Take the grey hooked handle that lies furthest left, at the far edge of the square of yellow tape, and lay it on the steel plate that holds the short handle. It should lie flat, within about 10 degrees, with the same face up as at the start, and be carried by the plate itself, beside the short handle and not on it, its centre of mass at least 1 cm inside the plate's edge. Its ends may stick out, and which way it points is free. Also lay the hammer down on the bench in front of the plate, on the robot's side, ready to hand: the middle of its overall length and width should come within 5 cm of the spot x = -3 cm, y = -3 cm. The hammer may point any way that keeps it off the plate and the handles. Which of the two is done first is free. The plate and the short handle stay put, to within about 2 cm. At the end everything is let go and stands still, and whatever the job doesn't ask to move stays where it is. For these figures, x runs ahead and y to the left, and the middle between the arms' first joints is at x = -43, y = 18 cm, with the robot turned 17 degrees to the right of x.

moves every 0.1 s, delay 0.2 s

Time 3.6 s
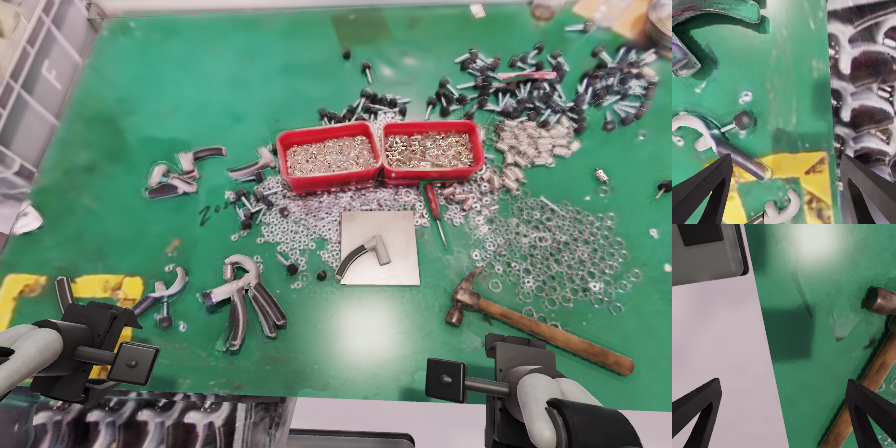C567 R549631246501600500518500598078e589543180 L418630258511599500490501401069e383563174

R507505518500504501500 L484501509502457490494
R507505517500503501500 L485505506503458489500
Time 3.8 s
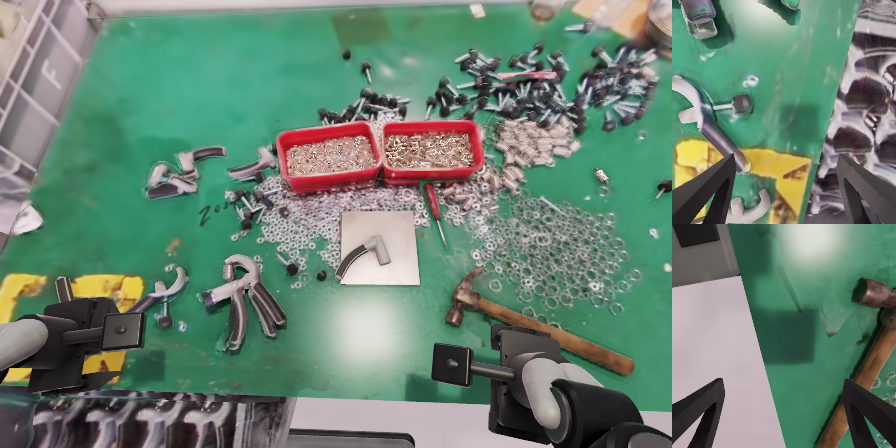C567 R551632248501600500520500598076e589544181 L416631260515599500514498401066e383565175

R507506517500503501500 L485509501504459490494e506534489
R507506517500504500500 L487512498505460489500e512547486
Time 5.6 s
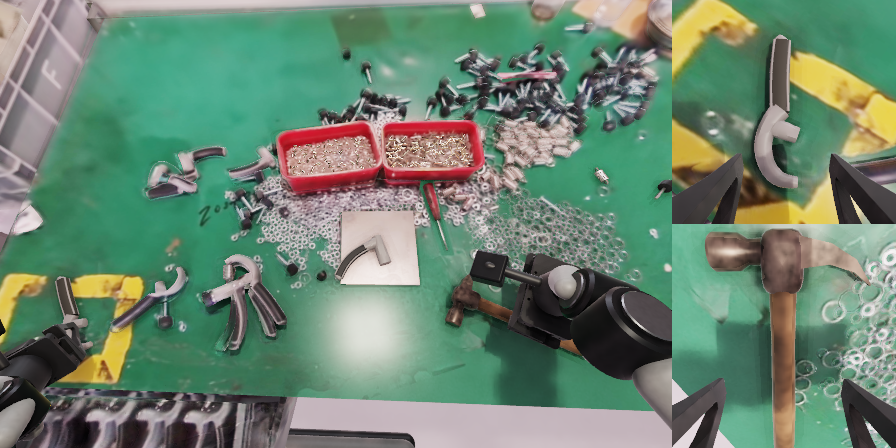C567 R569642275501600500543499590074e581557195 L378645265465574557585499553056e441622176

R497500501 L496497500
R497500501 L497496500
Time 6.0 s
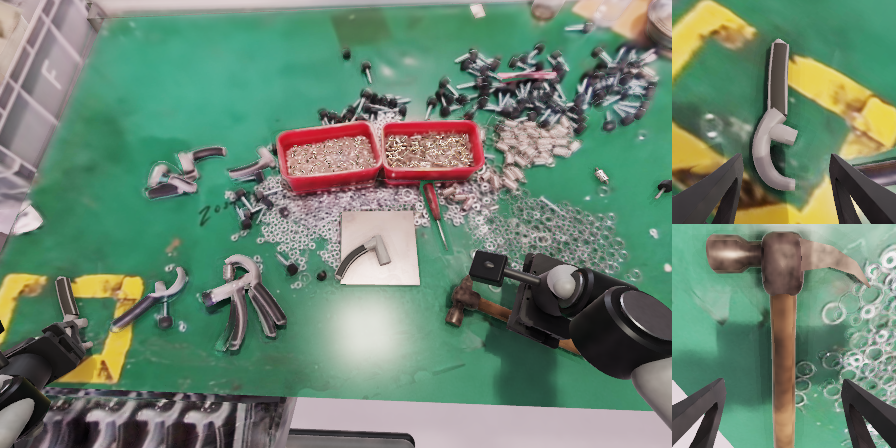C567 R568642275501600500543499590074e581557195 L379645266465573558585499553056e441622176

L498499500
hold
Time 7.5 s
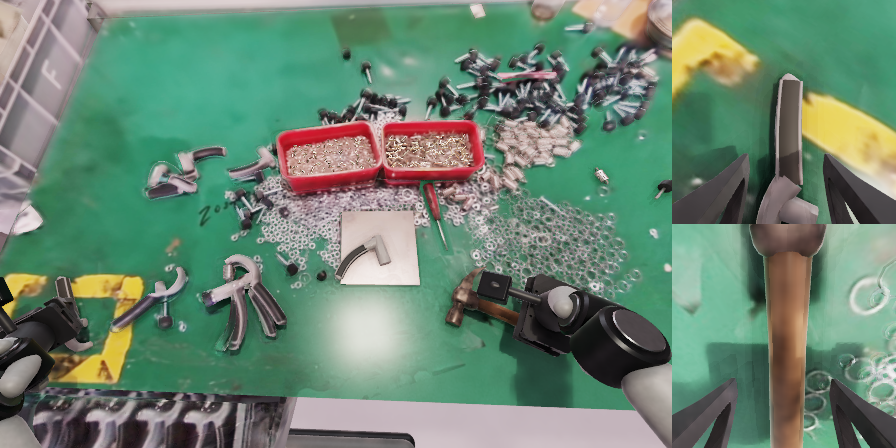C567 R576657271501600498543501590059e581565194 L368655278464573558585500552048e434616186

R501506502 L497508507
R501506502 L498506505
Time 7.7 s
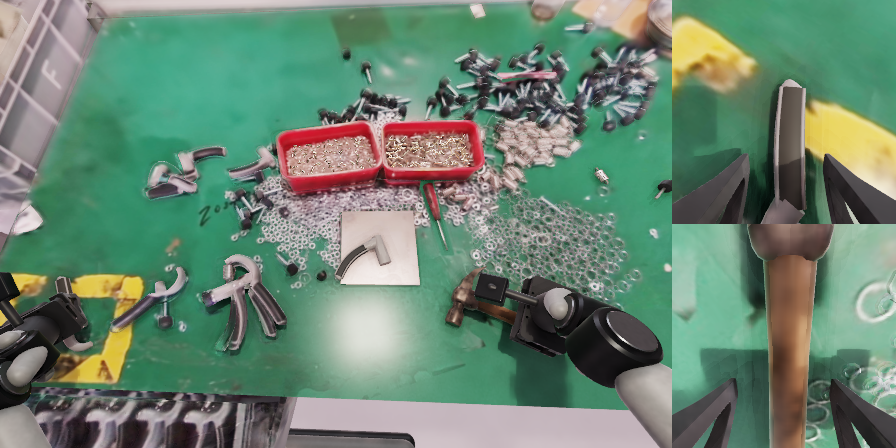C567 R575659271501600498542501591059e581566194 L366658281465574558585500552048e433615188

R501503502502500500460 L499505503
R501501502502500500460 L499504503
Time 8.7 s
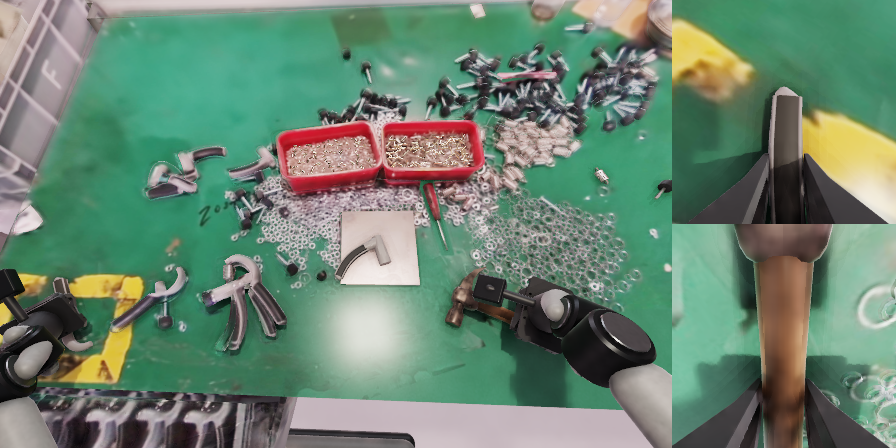C567 R576661271501600499542500591026e580568194 L365661283465573558585500552022e432613190

R499492500
R499484501
R495471500 L500491500
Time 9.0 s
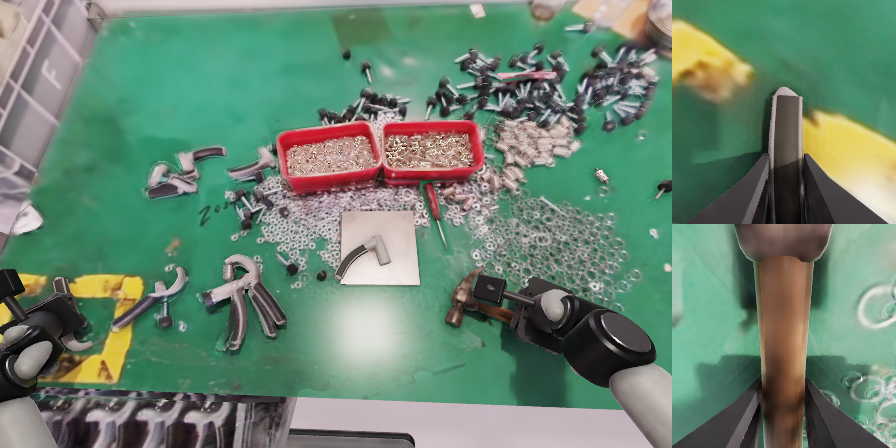C567 R575661271501600499542500591026e580567194 L365661283465573558586500552022e432613190

R496457504 L500484500
R494455507 L504472500
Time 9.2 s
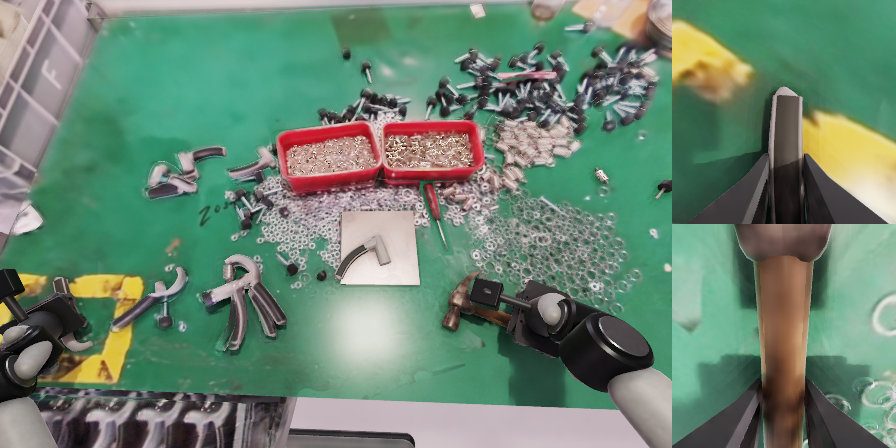C567 R573661269500600498542502591026e581566194 L365660283465573559586500552022e432613189

R491462507 L508465501
R494480502 L512467502
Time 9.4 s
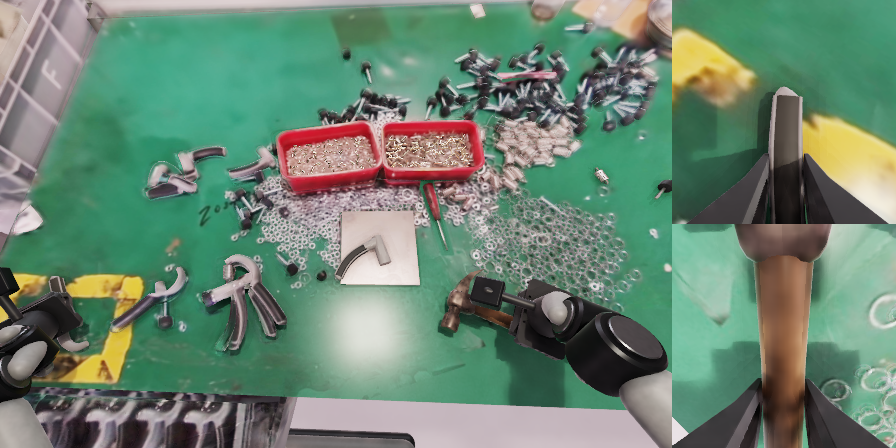C567 R572653269500600498542502591026e582562193 L365657282465573559586500552022e431613189

R499490501 L516475502
R504495502 L514488502
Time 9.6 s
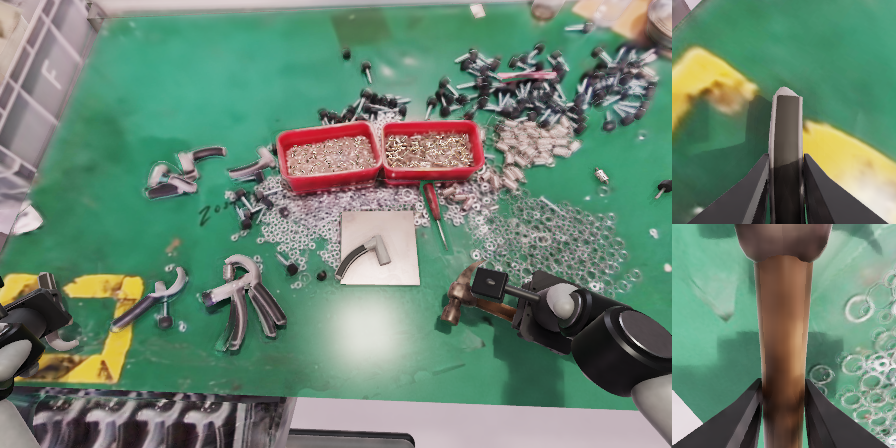C567 R570648270500600500542500591026e583560193 L366649283464572559586500552022e432613189

R504494503 L508498501
R503494503 L503503499
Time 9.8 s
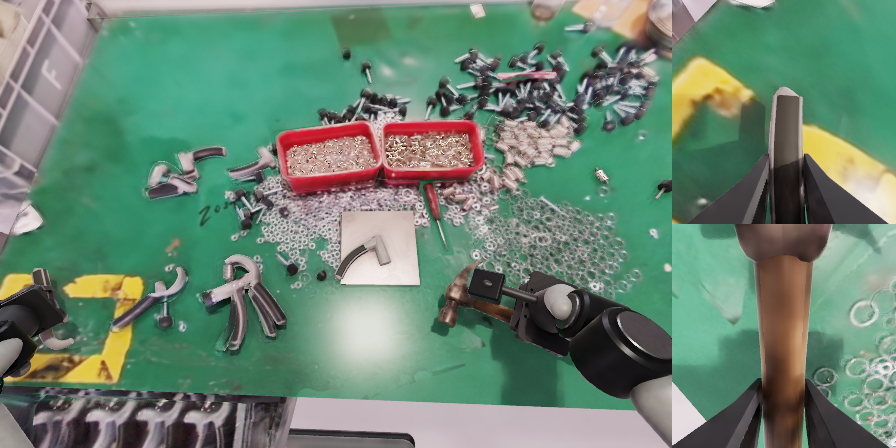C567 R569648270500600499542501591026e583559193 L368644283465572560586500551022e432613189

R502494503 L503503499
R503494503 L503502499
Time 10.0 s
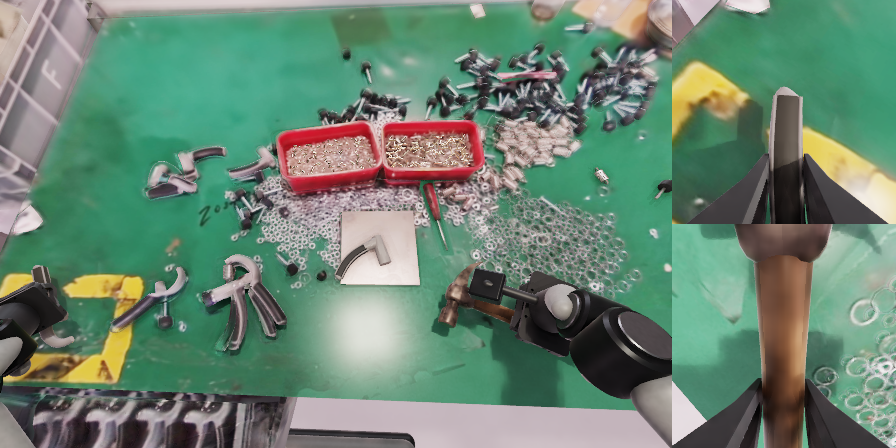C567 R569648269500600499542501591026e583559192 L369643284465572560586500551022e432613190

R502495503 L503503499
R502497502 L502502500
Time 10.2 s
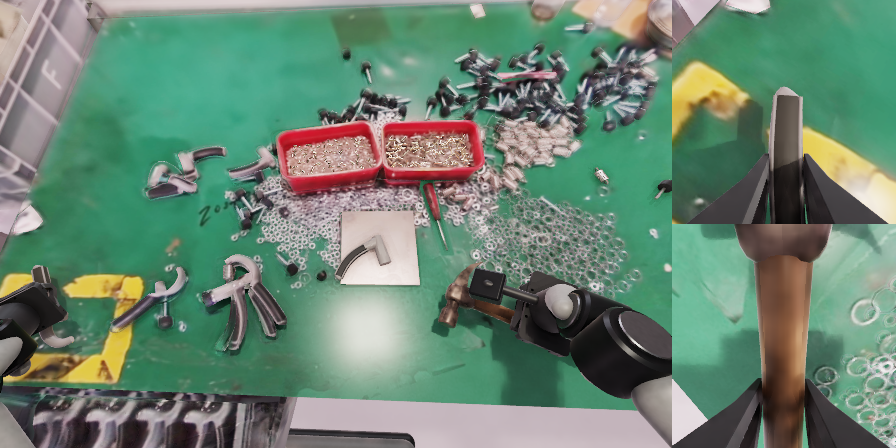C567 R569647270500600499542501591026e583559192 L369644283465572560586500551022e433614190

R501498501
hold
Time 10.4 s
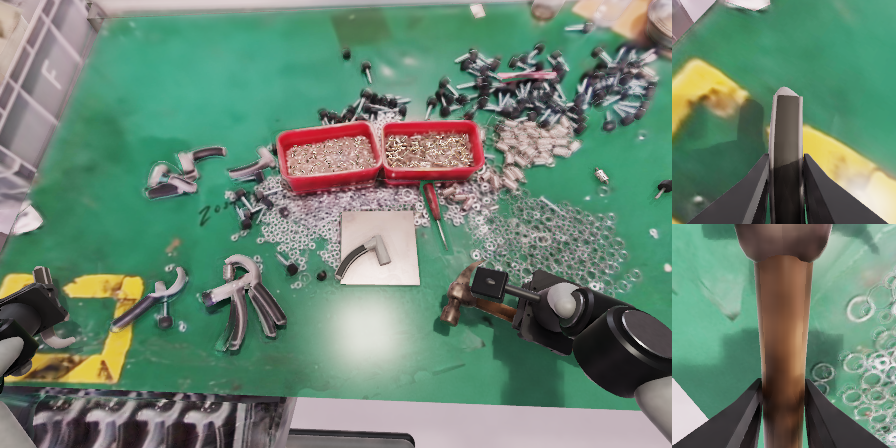C567 R570646270500600499542501591026e583559192 L369644283465572559586500551022e433614190

hold
hold
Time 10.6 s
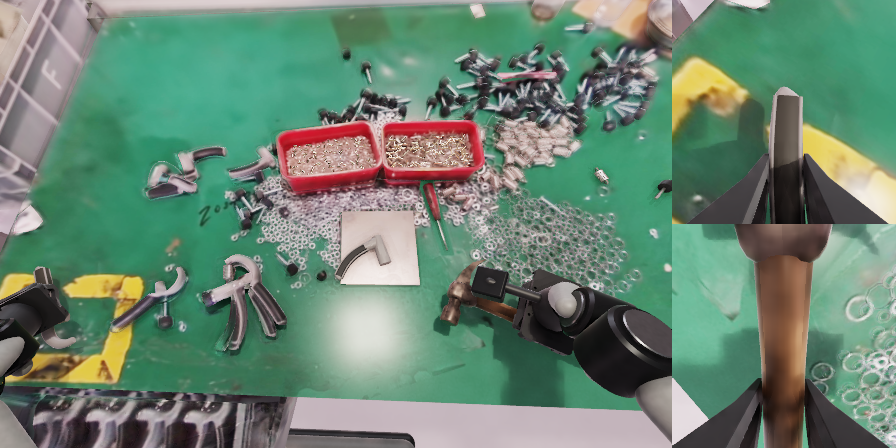C567 R570646270500600499542501591026e583558192 L369644283465573559586500551022e433614190

hold
R492499499500498500490
R484499498
R465499494500494500490
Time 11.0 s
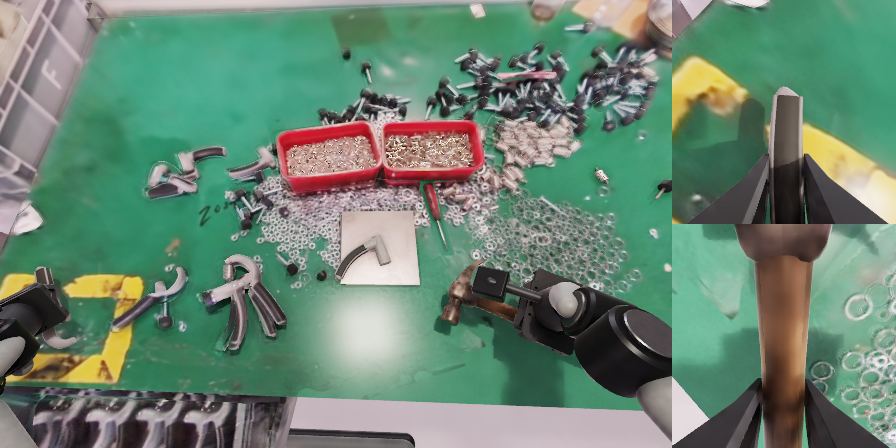C567 R570646270500600499542501591026e583558192 L370644283465573559586500551022e433614190

R451500490500492500490
R436501489500489501490
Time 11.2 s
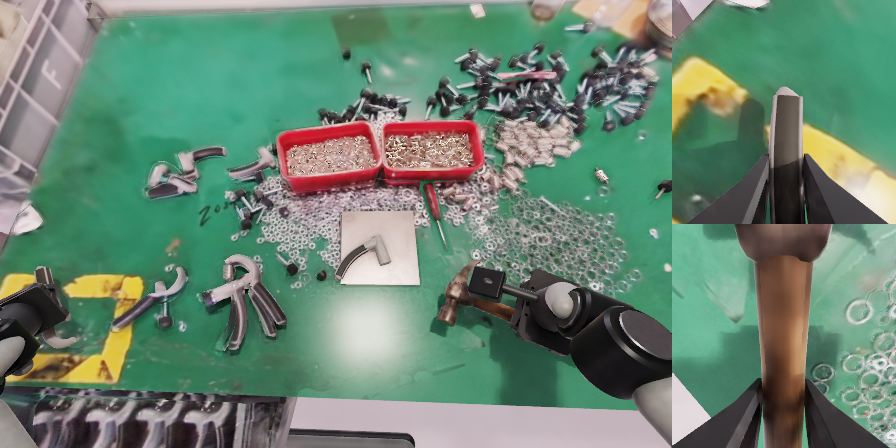C567 R567645269501600499541500591026e583558193 L370644283465573559586500551022e433613190

R431500491501488501490
R433500491501489500490
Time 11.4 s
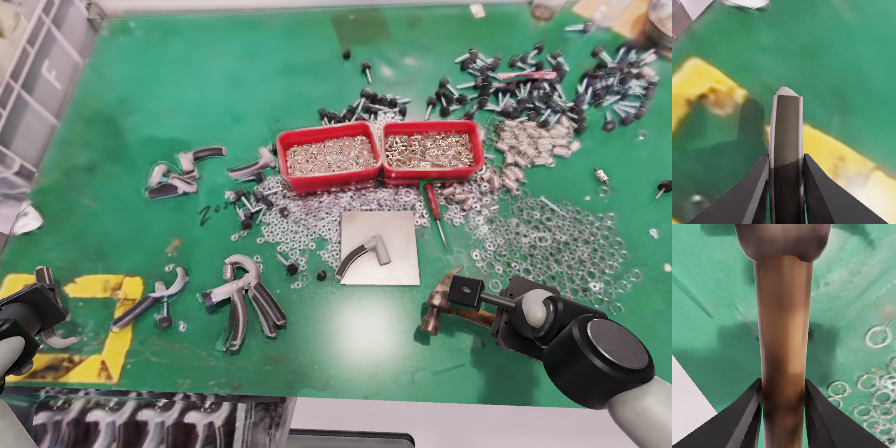C567 R558645267501600498537502593026e582558194 L370644283465573559586500551022e433613190

R433502490501489500490
R432505489501489500490
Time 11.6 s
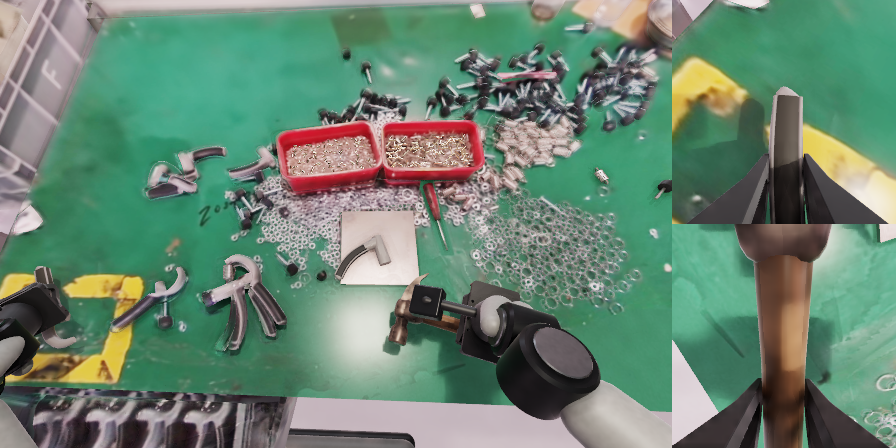C567 R548645266500600498531502595026e580559196 L370644283465573559586500551022e433613190

R431508488501488501490
R440513490501489501490
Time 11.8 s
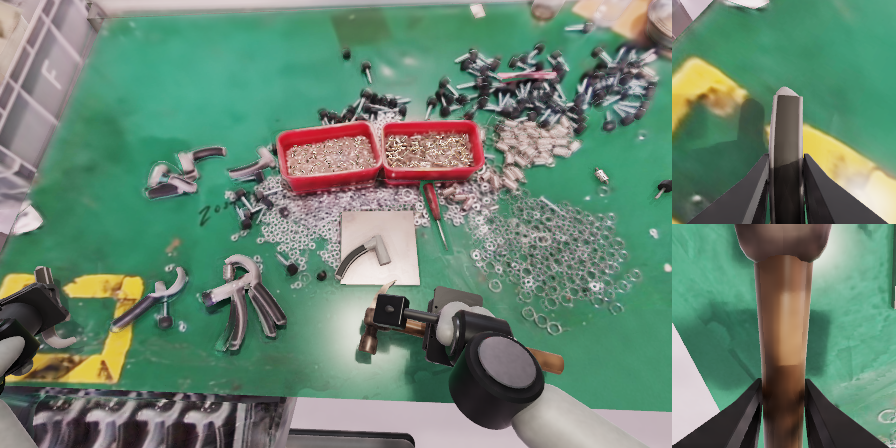C567 R536646264501600498525502597026e576561199 L370644283465573559586500551022e433613190

R450518492501491501490
R471525494500496500490
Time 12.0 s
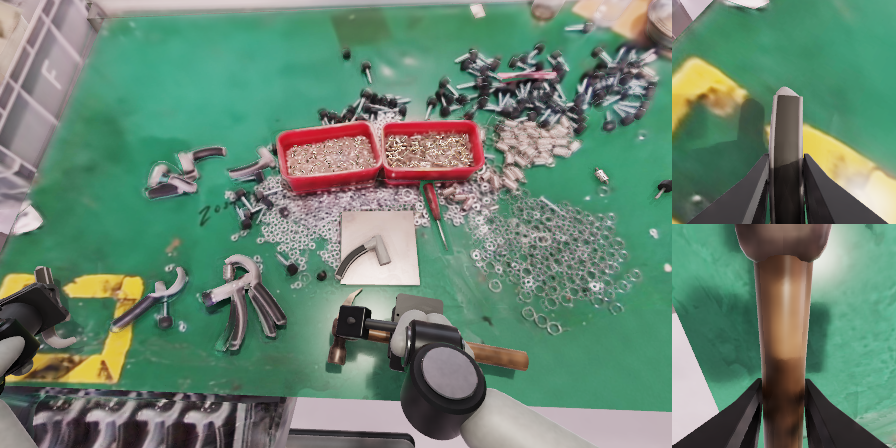C567 R520647262501600498516502599026e570564204 L370644283465573559586500551022e433613190

R483530493
R492527494 L508498500500501500490
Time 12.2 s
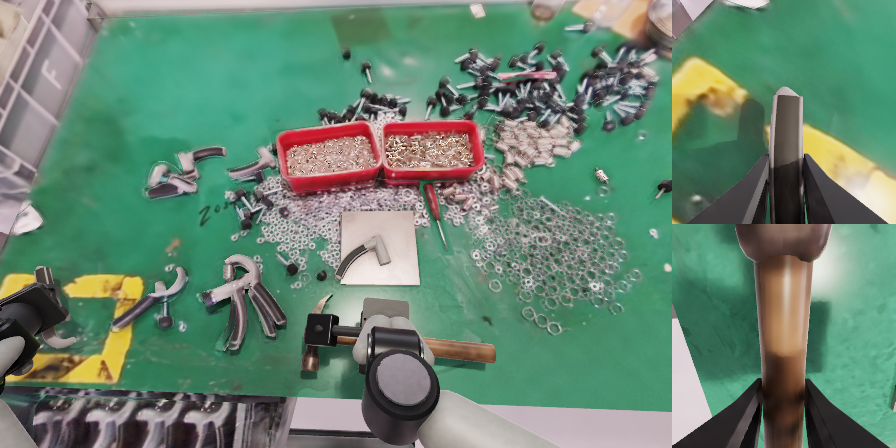C567 R510650262500600499510501599026e565567206 L370644283465573559586500551022e433613190

R496522496 L516497501500503500490
R496516497 L534494502500508500490
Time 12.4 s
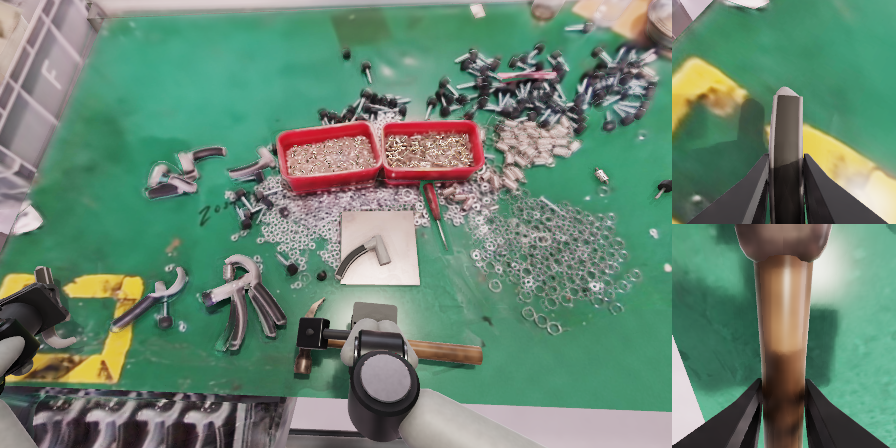C567 R509655261500600498511501599026e563570207 L370644283465573559586500551022e433614190

R492512497 L545493501500510500490
R493509497 L558497499500513499490
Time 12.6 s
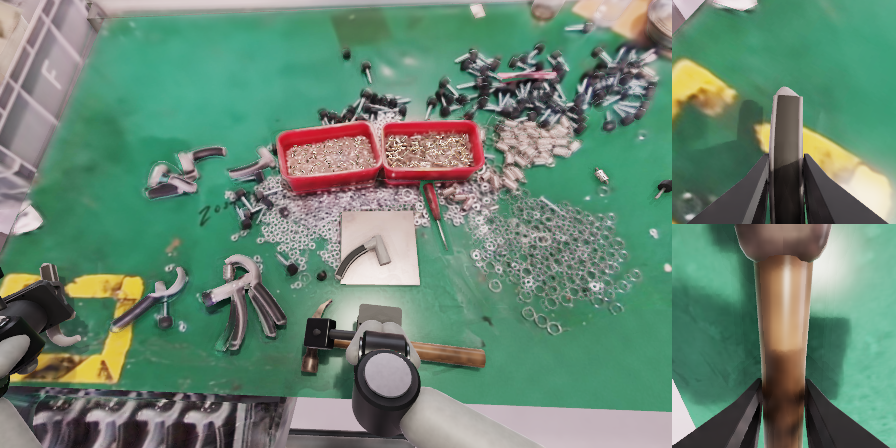C567 R511659261502600498512502599026e562572207 L374642284467572560588500548022e434614189

R495509497 L563497500500514499490
R495506498501499500531 L566497500500515499490
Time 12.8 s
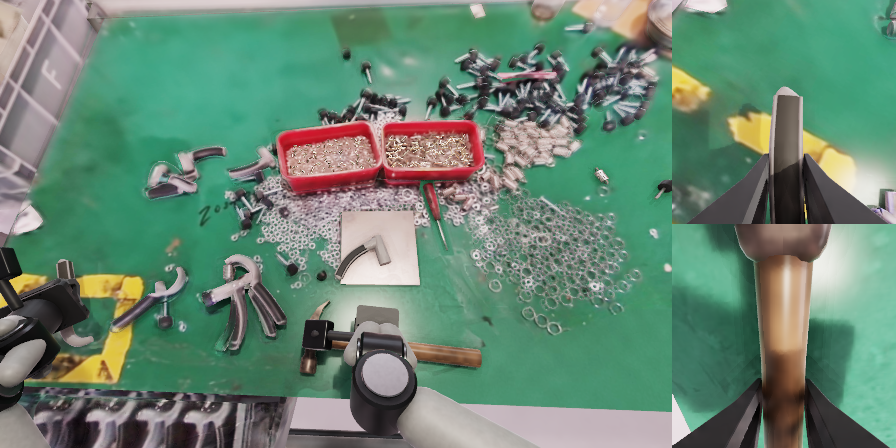C567 R510660261501600498512502599026e562573207 L384640285471572563591501541022e436617186

R495505498501499500531 L566498500500514499490
R495503497500499501527 L565499500499514499490
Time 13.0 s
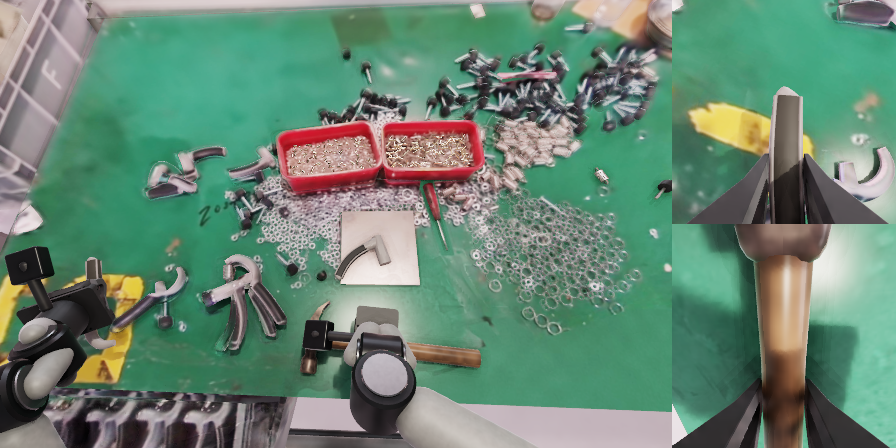C567 R510661261501600498512502599027e561574207 L397639285477572565595501532022e437619183

R497505495499499501507 L565500500499514499490
R497498494 L564499500500514500490
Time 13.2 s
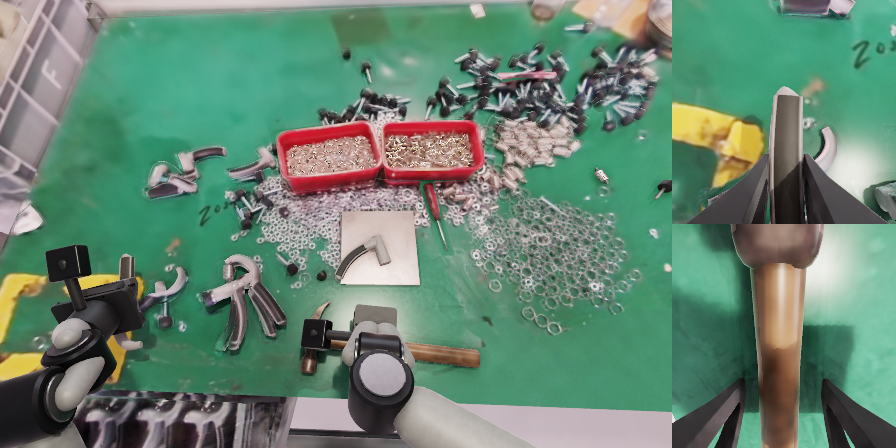C567 R510661262501600500511500599051e561574207 L412638285485572567598500521022e439620180

R497490493 L564500500500514500490
R500470495 L564502500500514499490
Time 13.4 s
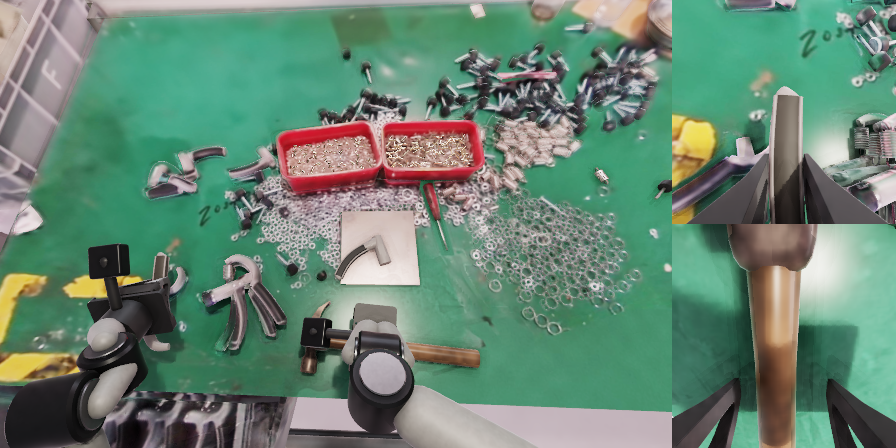C567 R509660262501600500511500599055e561574207 L426637285493573568599500510022e441621179

R506458495 L562501500500514500490
R522458494 L563501501500514500490
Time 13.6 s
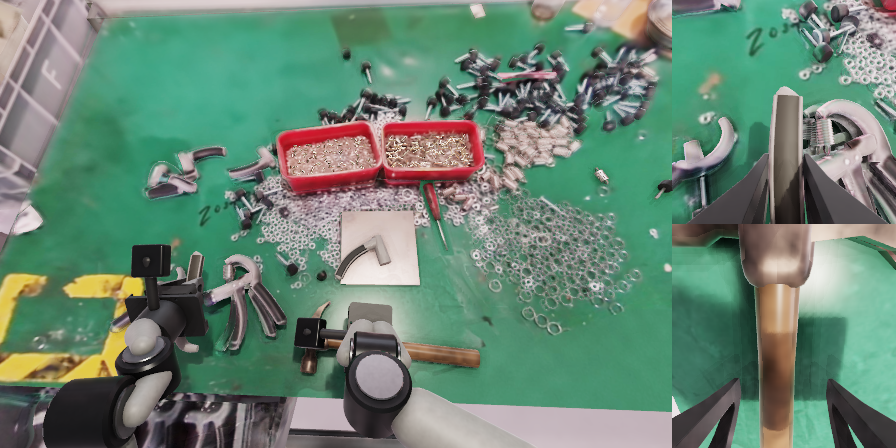C567 R507656262499600501510499600055e562571207 L440638285500573569600500500022e442622178

R537465491 L564502502500514500490
R554482488 L563503503500514500490
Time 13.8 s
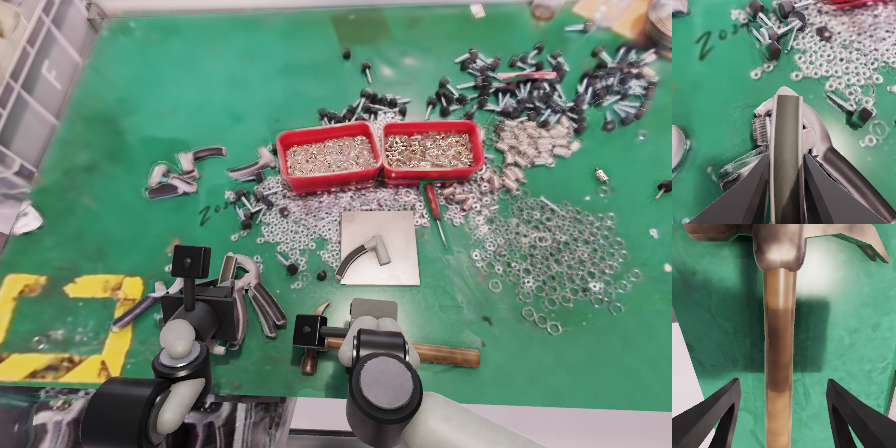C567 R508646262499600501509499600055e565566207 L453638285508573568599500489022e443622178

R560493487 L564500505501514500490
R561500486 L564500506502514499490
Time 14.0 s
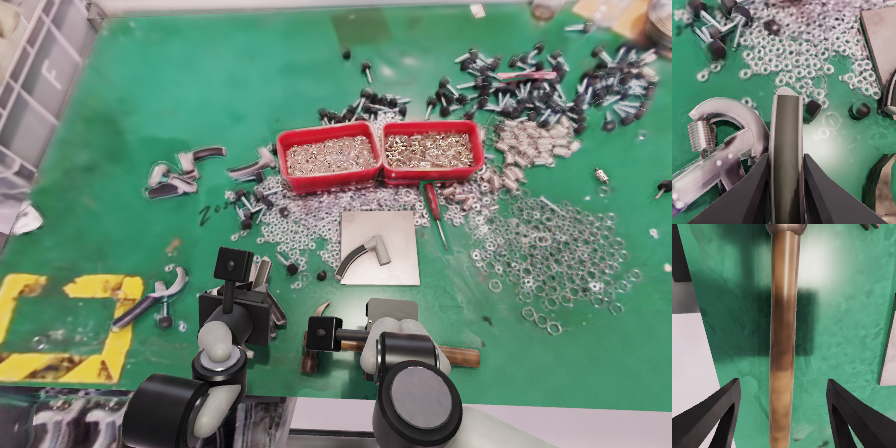C567 R516639260500600501509499600055e571559203 L467640284515574565598499479022e445621179

R561501486 L565502506502514499490
R560503487 L564504506501514499490
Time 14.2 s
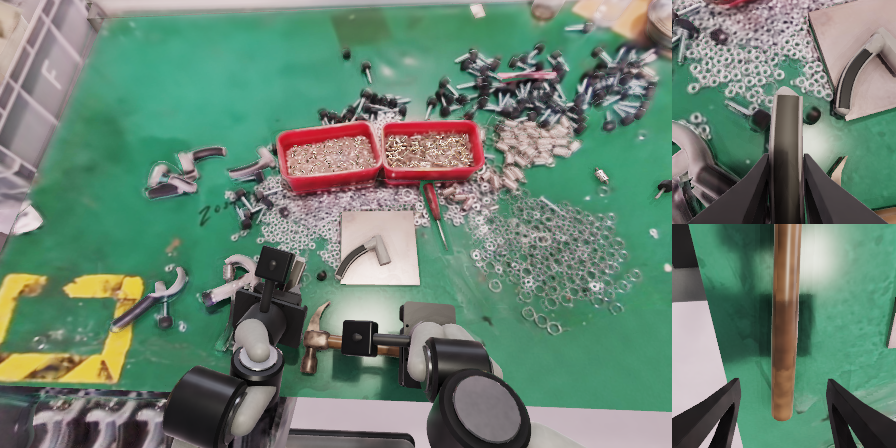C567 R528638258500600501509499600055e578555197 L480640284521574563595499469022e447620182

R560504486 L565504506501514499490
R557504486 L559504506502513499490
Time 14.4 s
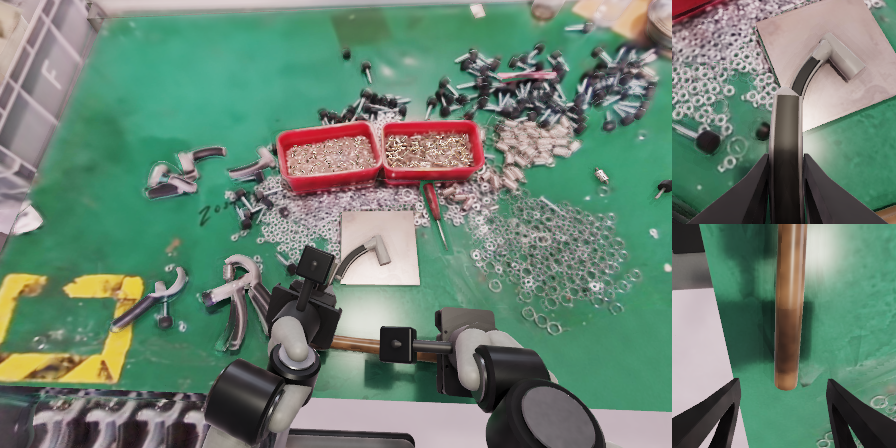C567 R539636256500600501509499600055e583551191 L493642284528574561591499459022e449619184

R554506485 L555504504501512499490
R540507488 L539503504501509499490e515492510
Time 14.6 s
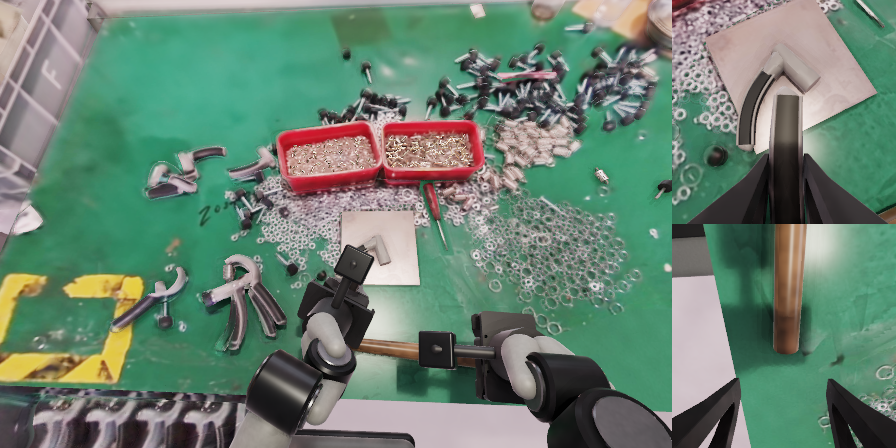C567 R551636255501600501509499600055e587547184 L505644284533574558587500451022e452617188

R529507491 L527500504501506498490
R512507493 L513499503501503498490
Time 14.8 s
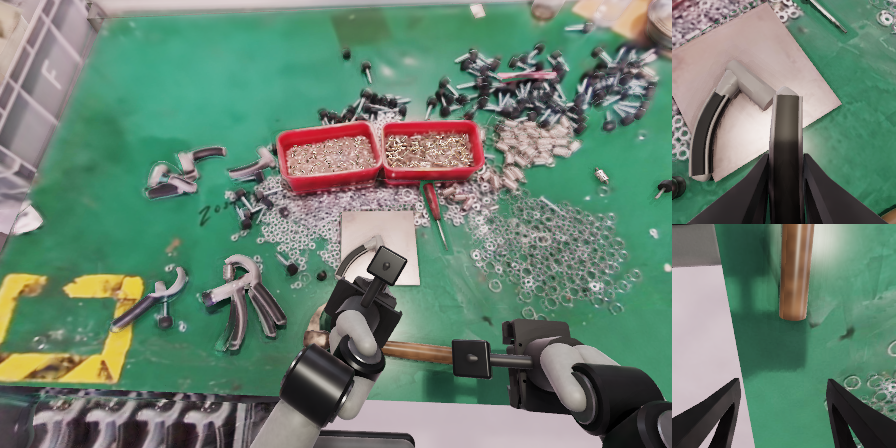C567 R560635253501600501509499600055e589544179 L515646284537575556583500445022e455615191

R503506495 L507499500
R499506495 L503499500
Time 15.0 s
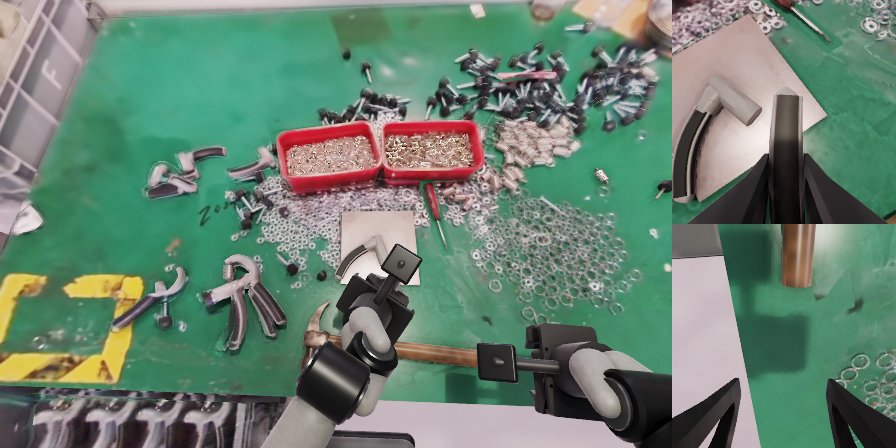C567 R566635251502600501510499600055e590542177 L519645285539574555582500442022e457614192

R498506495 L502499501
R498506495 L502499501
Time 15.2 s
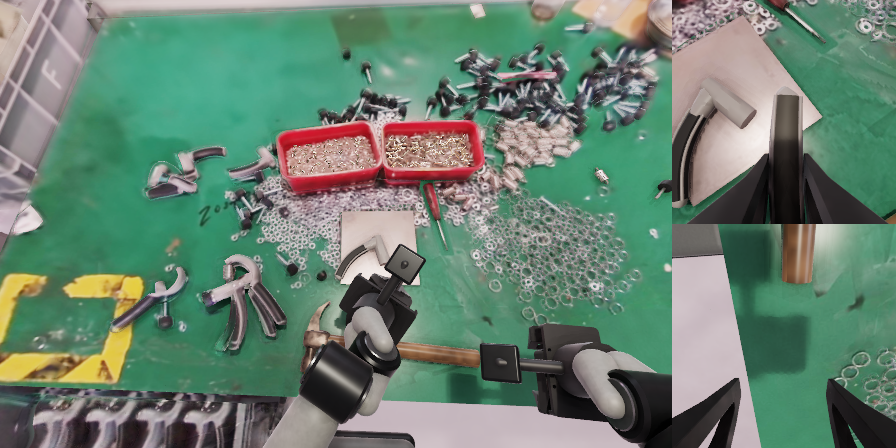C567 R566635251502600501510499600055e591542177 L519646285539574555581500442022e457614192

R498506495 L502499500
R498505496
R499503498
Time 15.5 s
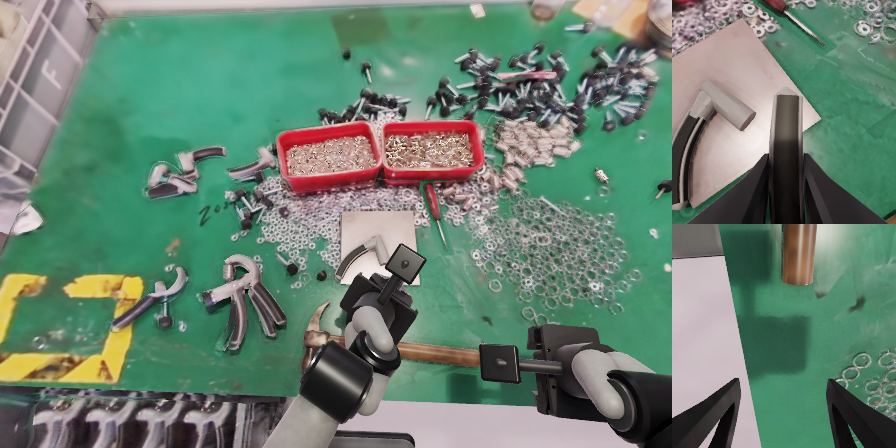C567 R566636251501600500510499600055e591542177 L520645285540573555581500441022e457614192

R500502499
hold
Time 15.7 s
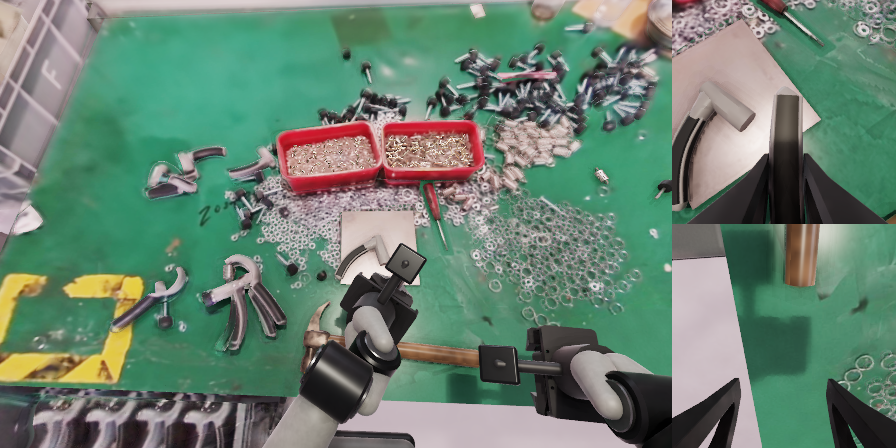C567 R566636251501600500510500599055e591543177 L520645285540573555581500441022e457614192

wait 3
L505502508500499500490
L510504515
L513504520500497500490
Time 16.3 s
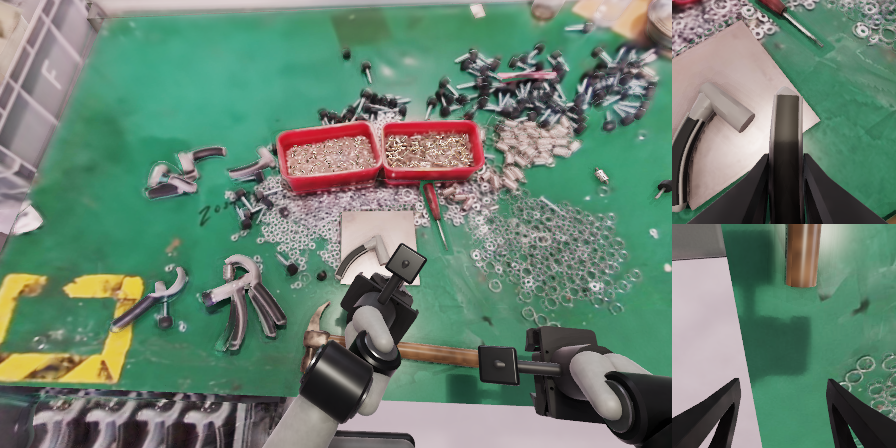C567 R566637251501600500510500600055e591543177 L520646286540573555581500441022e458613192

L510500525501496500490
L512503524501497500490
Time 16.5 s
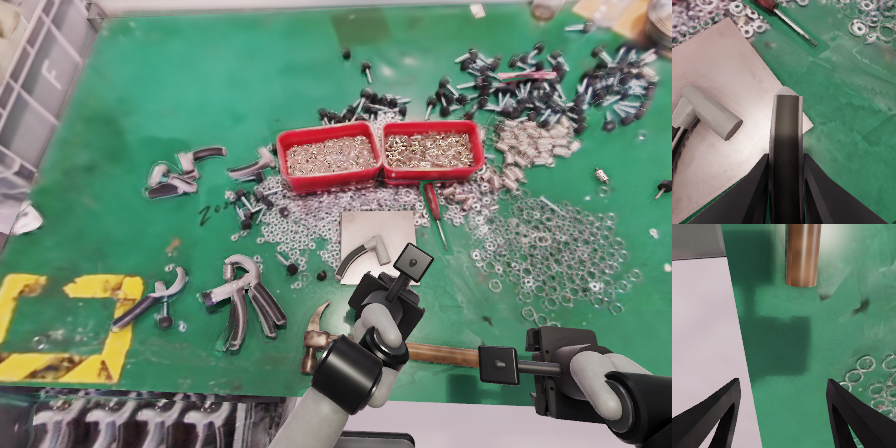C567 R566637251501600500510500600055e591543177 L524648287541574554581499441022e460612194

L511506523
L509509521501497500490
